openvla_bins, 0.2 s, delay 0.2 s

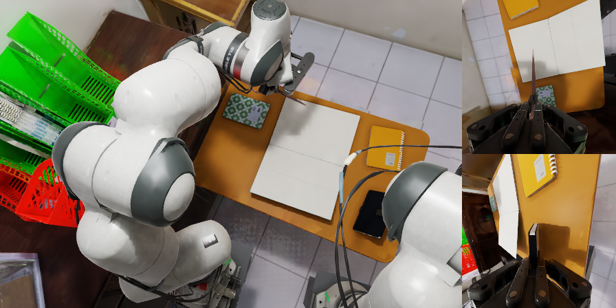R 458 182 985, -58 5 82, 73 49 48, 14. L 135 -203 995, 16 28 95, -56 82 -14, 9. Camera 1113, -14 -29 -95

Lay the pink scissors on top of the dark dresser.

128 129 130 129 126 128 0 119 122 120 127 126 124 0
